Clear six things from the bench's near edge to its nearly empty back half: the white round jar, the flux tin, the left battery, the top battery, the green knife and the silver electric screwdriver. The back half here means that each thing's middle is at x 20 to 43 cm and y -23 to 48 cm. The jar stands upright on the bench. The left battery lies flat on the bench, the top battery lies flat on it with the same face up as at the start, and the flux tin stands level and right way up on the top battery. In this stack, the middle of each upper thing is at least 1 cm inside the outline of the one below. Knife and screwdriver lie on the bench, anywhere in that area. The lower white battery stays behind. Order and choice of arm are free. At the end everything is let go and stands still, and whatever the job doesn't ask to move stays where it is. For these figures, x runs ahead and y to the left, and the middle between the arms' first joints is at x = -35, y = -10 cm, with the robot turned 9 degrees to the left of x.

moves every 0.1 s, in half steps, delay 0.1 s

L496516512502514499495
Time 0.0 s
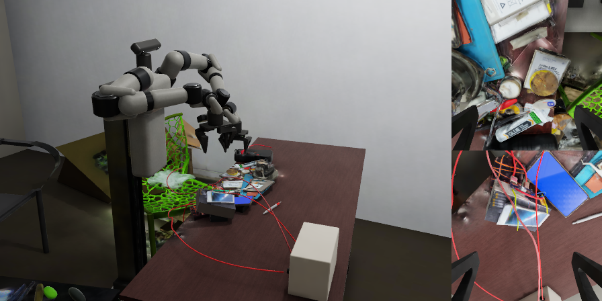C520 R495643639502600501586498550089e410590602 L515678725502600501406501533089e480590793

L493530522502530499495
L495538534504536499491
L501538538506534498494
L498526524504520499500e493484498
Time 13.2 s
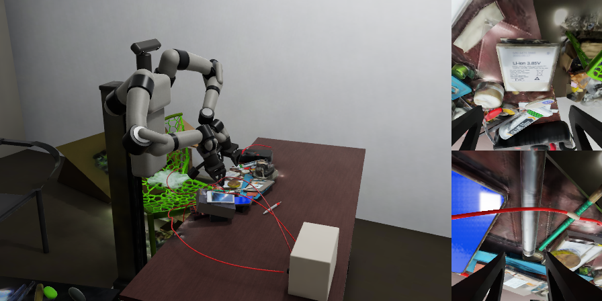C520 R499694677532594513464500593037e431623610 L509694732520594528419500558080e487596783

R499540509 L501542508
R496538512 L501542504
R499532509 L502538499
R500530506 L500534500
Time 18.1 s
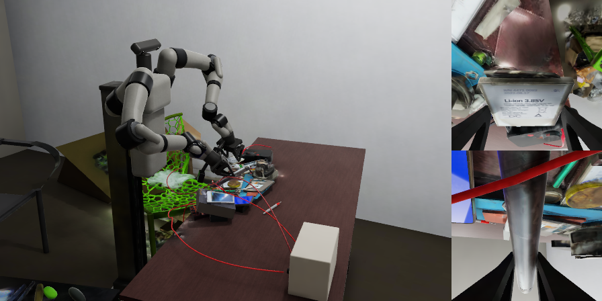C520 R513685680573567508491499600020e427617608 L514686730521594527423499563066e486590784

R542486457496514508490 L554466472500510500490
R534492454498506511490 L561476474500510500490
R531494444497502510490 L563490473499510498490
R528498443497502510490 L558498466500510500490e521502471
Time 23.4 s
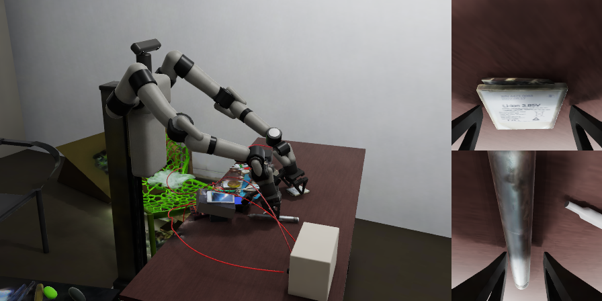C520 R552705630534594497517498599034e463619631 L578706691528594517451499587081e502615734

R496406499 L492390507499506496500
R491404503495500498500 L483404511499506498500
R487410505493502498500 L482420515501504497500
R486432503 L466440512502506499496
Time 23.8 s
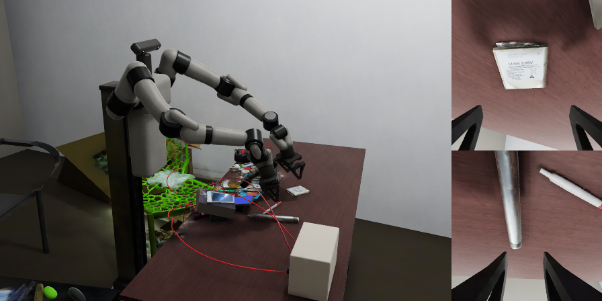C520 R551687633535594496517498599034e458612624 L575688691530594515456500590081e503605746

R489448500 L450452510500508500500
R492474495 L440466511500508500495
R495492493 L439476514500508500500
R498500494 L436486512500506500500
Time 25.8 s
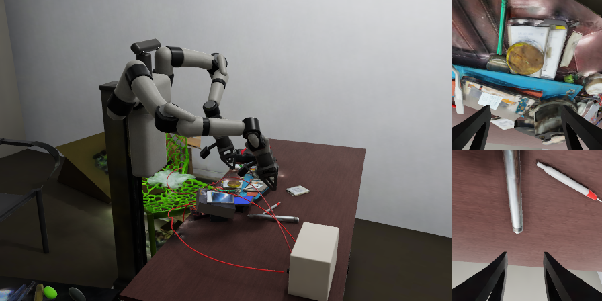C520 R549679633535594494517500599034e455607621 L511682698533594505487499599065e492587772

L471524502501504502500
L473520497
L483516495498504501500
L486516497
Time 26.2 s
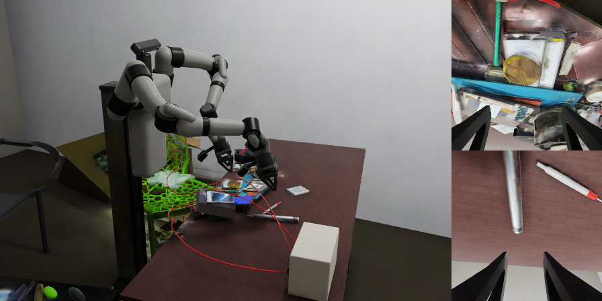C520 R549679633535594494517500599034e455607621 L508686698534594505490499599065e493589771

L490512497
L493510498500502500500
L498510501
L498512501
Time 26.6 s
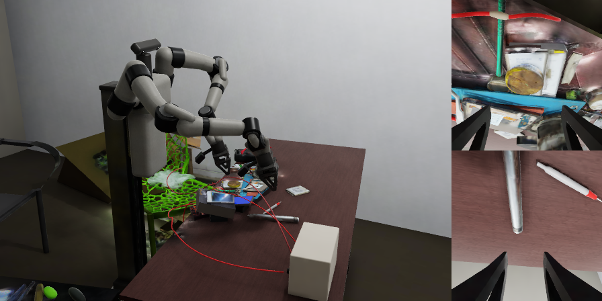C520 R549679633535594494517500599034e455607621 L506689698534594504492499600065e493590771

L494512500
L496508499
hold
hold
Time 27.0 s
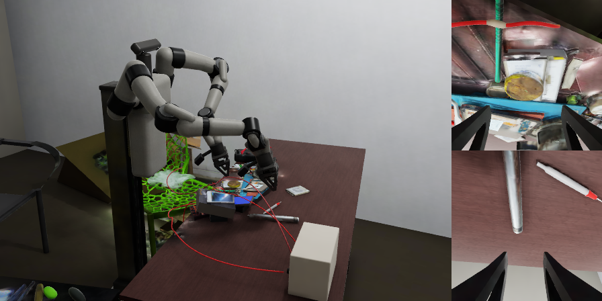C520 R549679633535594494517500599034e455607621 L505691698533594504493499600065e494592770

hold
hold
hold
hold
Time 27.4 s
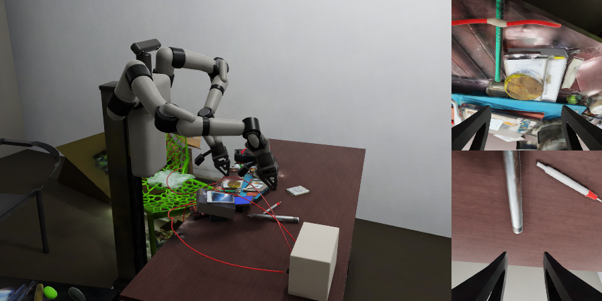C520 R549679633535594494517500599034e455607621 L505691698533594504492499600065e494592770

L501520497497498499500
L502540495497496499500
L497550499
L496546495
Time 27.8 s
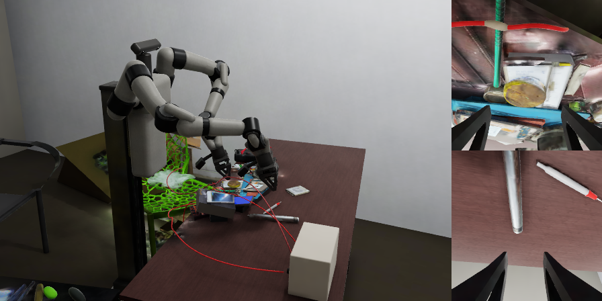C520 R549679633535594494517500599034e455607621 L506697698534594503490500599065e495596768

L499536496
L497530499
L500522500
L500516500
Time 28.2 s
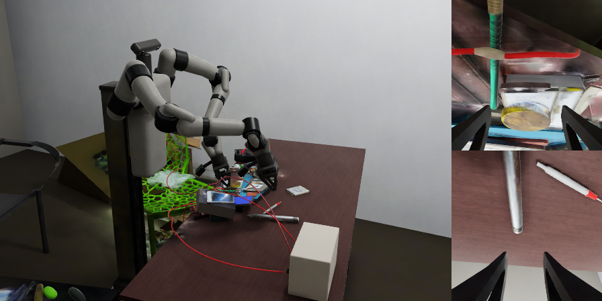C520 R549679633535594494517500599034e455607621 L506703697534594503490500600065e496601766

L499508498500498500460
L499502498500498500460
L500500500501500502460
L498500501501500502460
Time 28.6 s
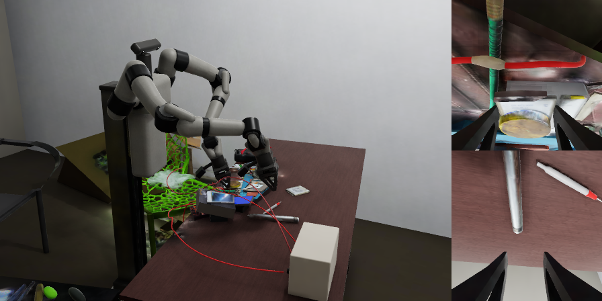C520 R549679633535594494517500599034e455607621 L506704697534594503489500599050e496602766

L498500501503500501460
L486498503
L474496505
L469488509
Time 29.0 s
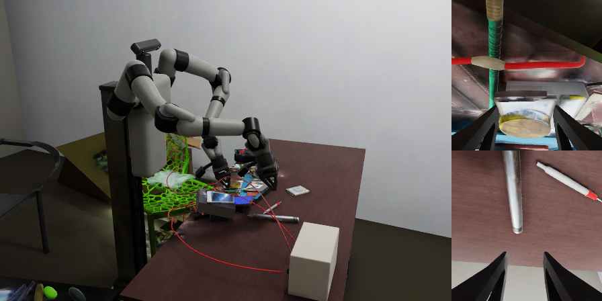C520 R549679633535594494517500599034e455607621 L505704698534594504489500599050e496602766

L470478505
L484460502
L497446499
L501450502
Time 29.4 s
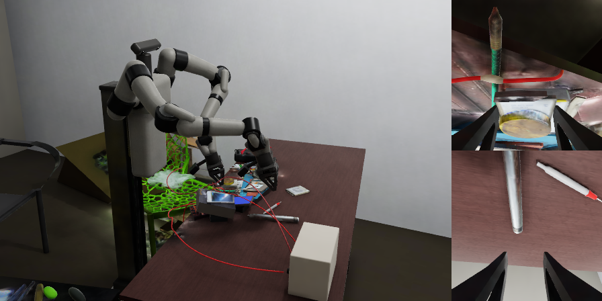C520 R549679633535594494517500599034e455607621 L499700698533594504490499600050e496600767

L498462501
L498478501
L500490500
L498496501
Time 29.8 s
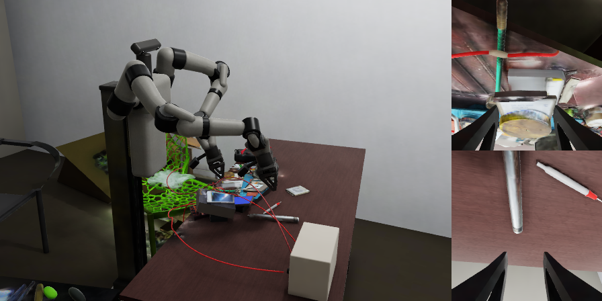C520 R549679633535594494517500599034e455607621 L500694698534594504490500599050e495595768

L498496501
L498496501
L498496501
L497496499
hold
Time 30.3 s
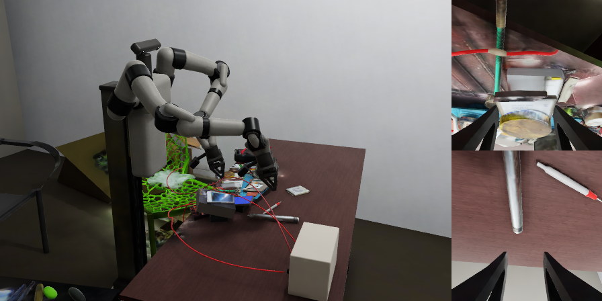C520 R549679633535594494517500599034e455607621 L500694698534594504489499599050e495595768

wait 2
L510478498500496500490
L520456497500492500490
L538444495499490496490
L544446499499488498490
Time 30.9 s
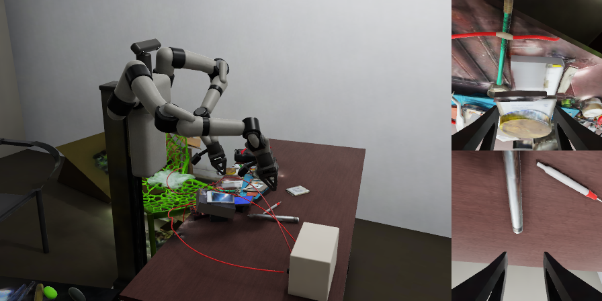C520 R549679633535594494517500599034e455607621 L503686697534594505485500599050e494591770

L555458499500488500490
L562466495500488500490
L570484498502486499490
L575496501502486499490
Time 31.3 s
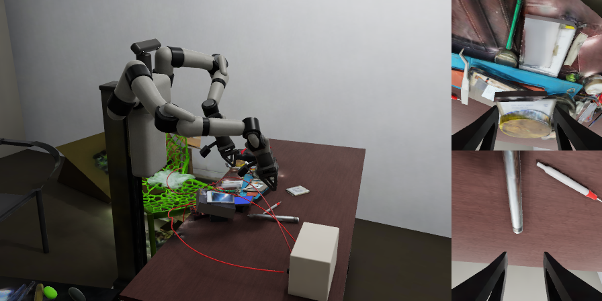C520 R549679633535594494517500599034e455607621 L513679695533594507478500598050e493588771

L573504497502488499490
L568508494500488500490
L565508491501490502490
L567506491501490502490
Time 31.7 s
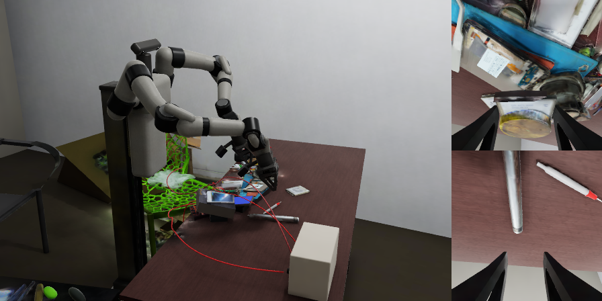C520 R549679633535594494517500599034e455607621 L531678695533594511468500595050e495590769

L569506490500488500490
L567508491500488500490
L565508491501490502490
L565508491501490502490
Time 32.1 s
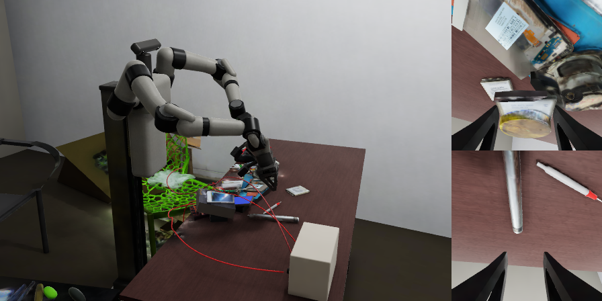C520 R549679633535594494517500599034e455607621 L544678693532594513462501592050e498592765

L568508493501488502490
L567508491501488502490
L566512489501490502490
L564518488500490500490
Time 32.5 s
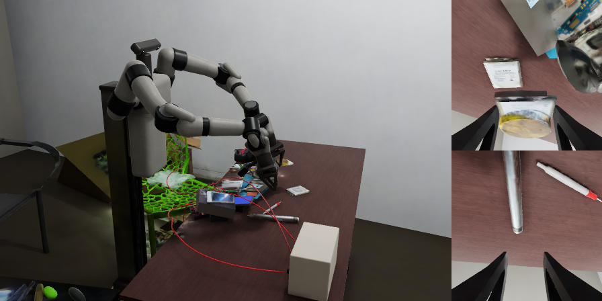C520 R549679633535594494517500599034e455607621 L560678691530594516453500589050e501597757

L558534490500492500490
L554546491502494499490
L539562490
L528570488
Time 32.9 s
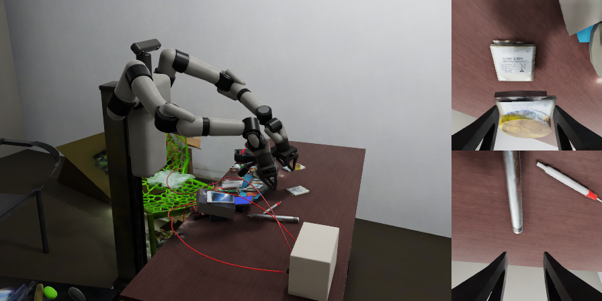C520 R549679633535594494517500599034e455607621 L571683691530594518449500586050e502603749

L517572489
L512562493
L510548492
L506540494
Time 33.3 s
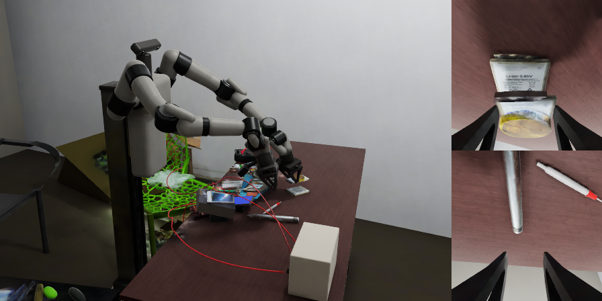C520 R549679633535594494517500599034e455607621 L575697690529594518449499586050e502611741

L504532494
L501528497
L502522499
L502520499
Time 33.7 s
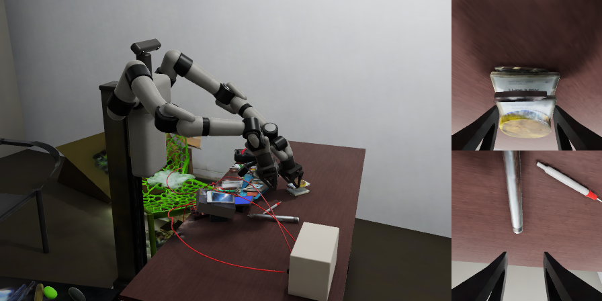C520 R549679633535594494517500599034e455607621 L576701689529594517449500586050e502614738

L502514499
L501512497
L502514499
L500516500
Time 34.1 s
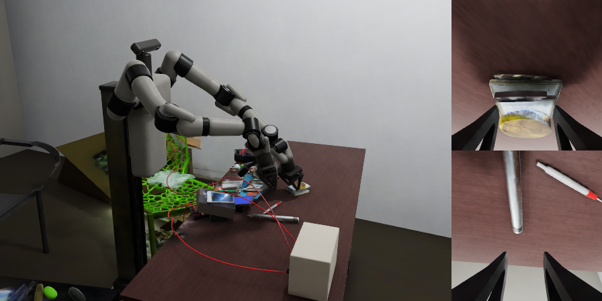C520 R549679633535594494517500599034e455607621 L576703689530594517449500586050e502615737

L500516500
L500512500
L502506499500502500515
L503504501500502500515
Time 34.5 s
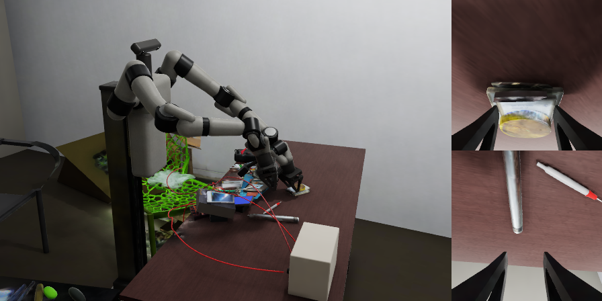C520 R549679633535594494517500599034e455607621 L576705689529594517449500586051e502616736

L503504501499500498514
L501506502
L501504502
L501504502
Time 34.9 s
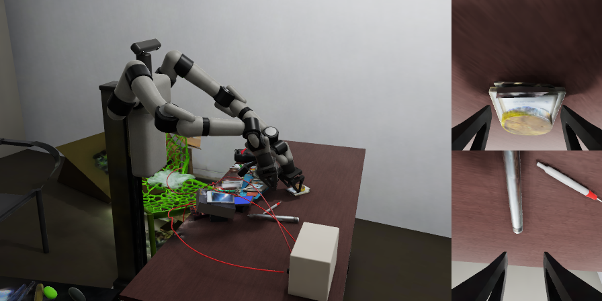C520 R549679633535594494517500599034e455607621 L576705689529594517450500586064e502616736

L501504502
hold
hold
hold
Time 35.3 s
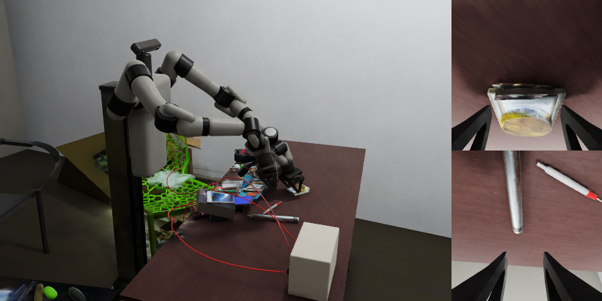C520 R549679633535594494517500599034e455607620 L576705689530594517449501586064e502616736

hold
R490502514 L501476502
R478502527 L499452503
R474506533502498499500 L495428504500498500500
R475506524 L498416513500494500500
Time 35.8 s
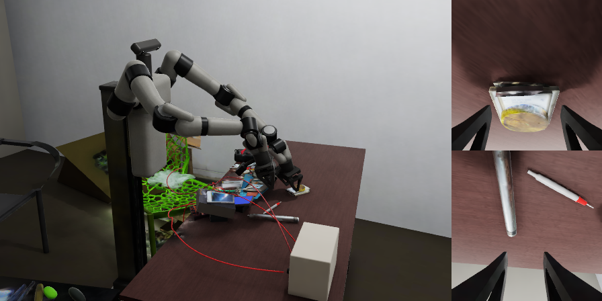C520 R547678638535594494516500599034e454607619 L574701688529594517450500587064e502614739

R477508519 L493430517501494502500
R472510529 L489436521500494500500
R467510538501500502500 L481436524500492500500
R464510541501498502496 L471442532501492502496
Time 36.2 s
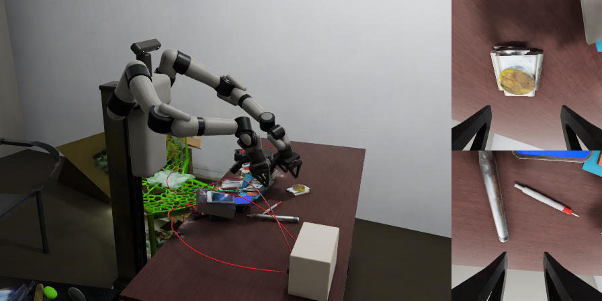C520 R542679644535594495515500599034e450606617 L572688691529594518447500585064e503606747

R466508540 L466450540500492500500
R466508540 L456470550501492502500
R466508540 L453482553501492502500
R464508541 L451490554501492502500
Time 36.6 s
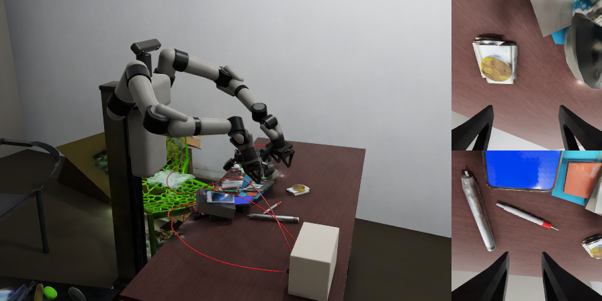C520 R535680653535594495514500599031e447606615 L564680698528594519443500582061e501598758

R466506540501500502500 L450492550499494503500
R466506540 L452492549499494503500
R466506542 L452494549498492501500
R464506543500498500495 L452494549498492501494
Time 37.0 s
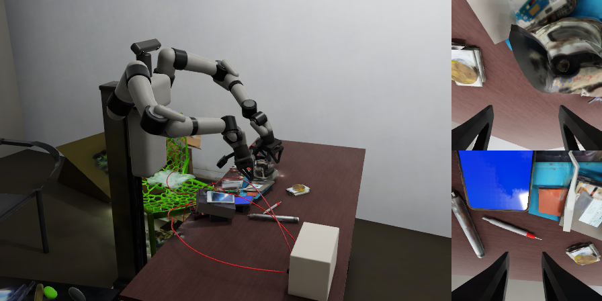C520 R529680662535594495514500599031e445607614 L554680708526594520439500580061e497593768

R464506543500498500495 L451496547499494503494
R466504540 L451494547498494501500
R466504542 L451494547498494501500
R464506543 L449494548499492503500
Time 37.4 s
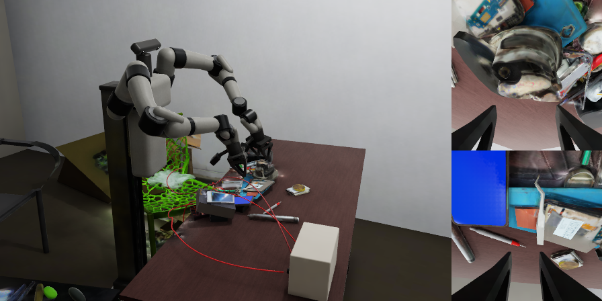C520 R522681671535593495512501599026e444608614 L543680718525595521437500577055e491589777

R465506545503498501500 L452494549500492500500
R466508546 L452504545500492500500
R467510544 L454512544498492501500
R469516543501498502495 L462524537498494501500
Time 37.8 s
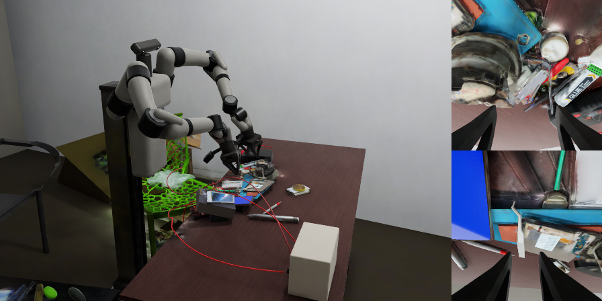C520 R515682679535594496512500599026e444610614 L533681728523595522432499574055e486585783

R474520539501498502495 L470532530500494500500
R484516527e499528504 L479530518
R486520520e497528503 L484526508
R487524517 L491520503498498501500
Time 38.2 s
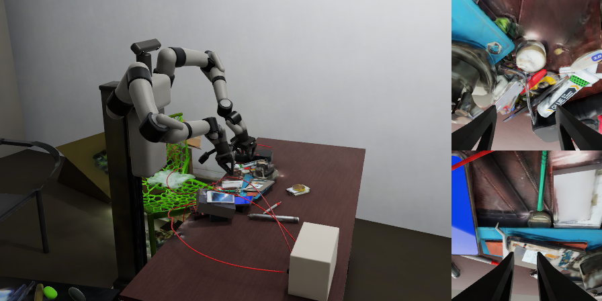C520 R510686685534594496511501599021e444614615 L528686733522595522430500571055e484586786

R488522515 L493520505
R488520515 L493518505
R495512508 L495512504
R498510507502498499500 L501506502
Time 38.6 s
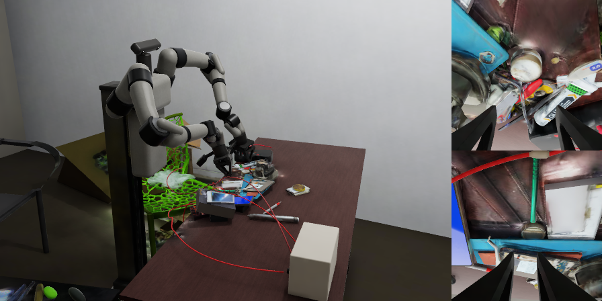C520 R508689687534594496510500599021e444617616 L526690734522595522429500571055e484588786

R499512503
R496516506
R495516508
R496514508
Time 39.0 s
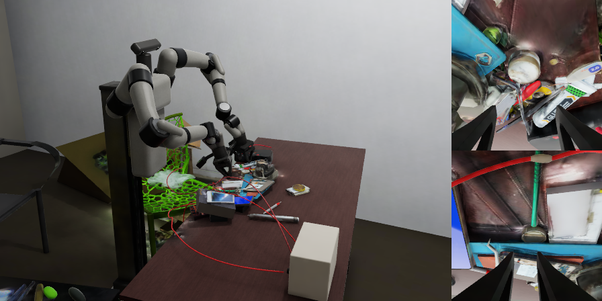C520 R508692687534594496510501599021e444618616 L526690734521595522429500571055e484588786

R498512507
R498508507
R498504507
R501502508
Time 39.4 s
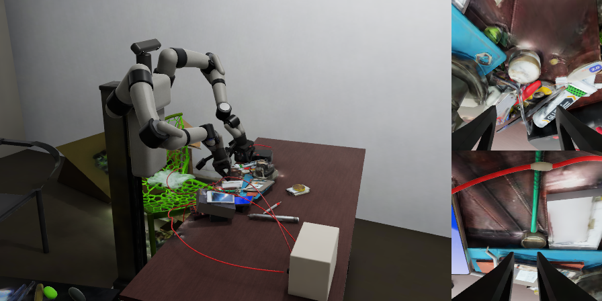C520 R507693687534594496510501600021e444619616 L526691734521595522429500571055e484588786

R501502508
R499502504
hold
hold
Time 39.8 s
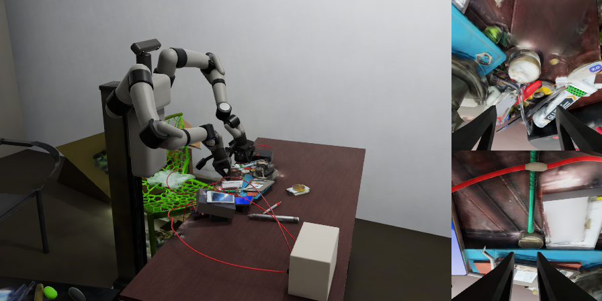C520 R507693688534594497510500600021e444620617 L526690734521595522429500571055e484589786

hold
R505516502 L501516502500502500494
R508532505500502500500 L501530502500506500494
R506540506 L498540501501508502495
R505536509 L495542498501508504500
R506532504 L491540499499504504500
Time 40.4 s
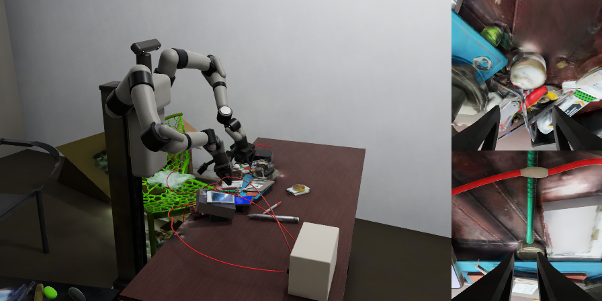C520 R509700689534594496511500599021e445624619 L528697735523595522431500573047e486592785

R503530503 L491534499
R499524504 L493528498
R501520504 L497522497
R501514504 L497516497
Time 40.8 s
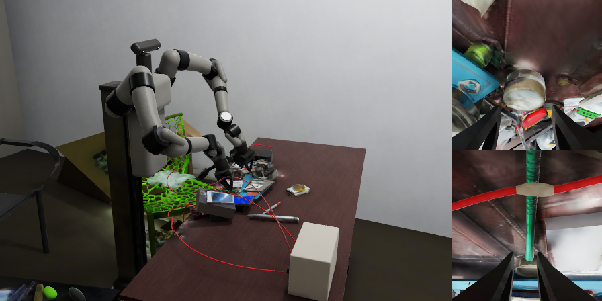C520 R510706689534594496511500599021e445626620 L527702735522595521431500573047e487596784

R501510502 L497512499
R499504503500500500478 L497508497500502500460
R501500502499500498478 L497504497500502500460
R501500502499500498492 L497502499501502502462
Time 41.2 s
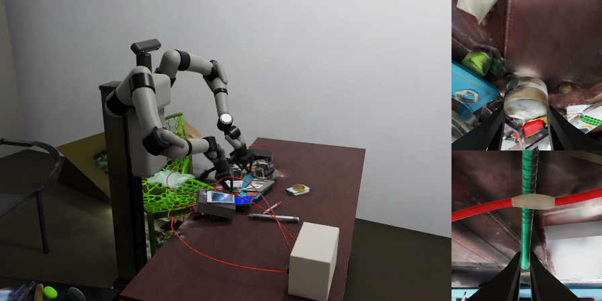C520 R510707689534594496511500599008e445627621 L527704735523595521432500573039e488597784

R501500502500500500492 L498502501501500502462
R500500500500500500492 L496502501501500502462
R500484500 L484494497
R500470500 L473486495
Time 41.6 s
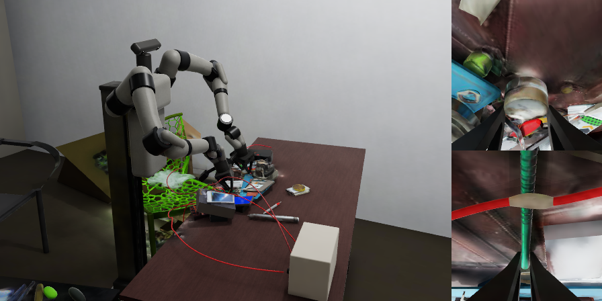C520 R510707689535594497511500599008e445627620 L527704735523595521432500573039e487596784

R502466499498500488492 L471468496
R507472489493502475492 L483452495
R500488487494502483492 L501460502
R497488491495502481492 L497466503
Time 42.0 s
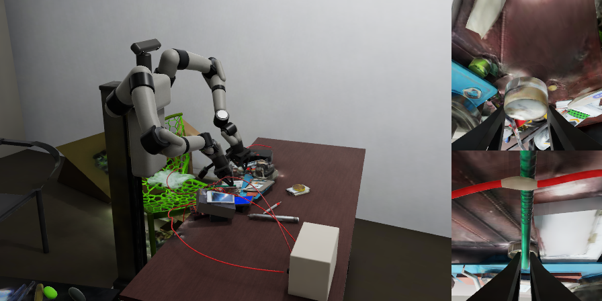C520 R509702691544590496509499600008e443626619 L524697733523595521433500574039e486593785

R505478490495502470492 L491466503
R496480495495500470492 L492474501
R497482492496502476492 L497486499
R500482494497502480492 L494496500
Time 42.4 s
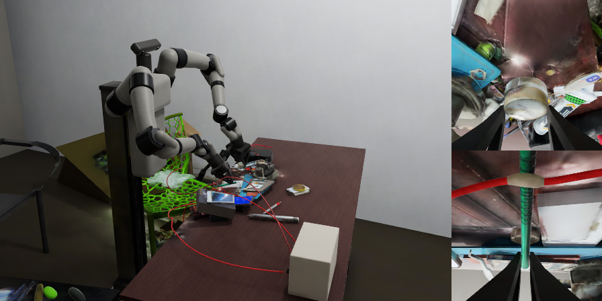C520 R511698690561579494510500600008e440626617 L523693733523595521433500574039e484590786

R502488493498502488492 L493498498
R499494492497502492492 L493498498
R502488493498502488492 L492498501
R498488494497502486492 L496498499
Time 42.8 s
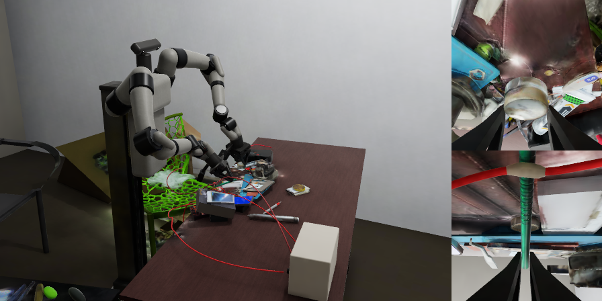C520 R511695690568573494510499600008e438626617 L523693733523595521432500574039e484590786

R497490492498502488492
R500490494498502490492
R502492493498502494492
R498498494
